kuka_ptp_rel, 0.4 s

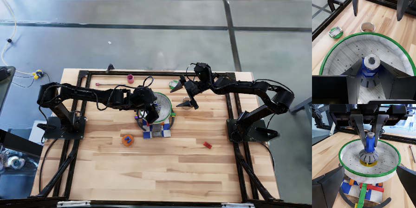R joints -37 84 41 9 -53 -29, 110 -92 185, -32 89 -34, 94 34 2, 78. L joints 5 96 69 -19 -16 -16, 79 9 175, 32 -64 -70, -89 -45 0, 22. Camera -314 6 1024, 42 0 -91, 1 -100 1

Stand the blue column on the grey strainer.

R: GRIP(79.4)
L: PTP_REL {A1 5.54, A2 -1.23, A3 -1.70, A4 2.01, A5 14.67, A6 14.82}
L: GRIP(0.0)
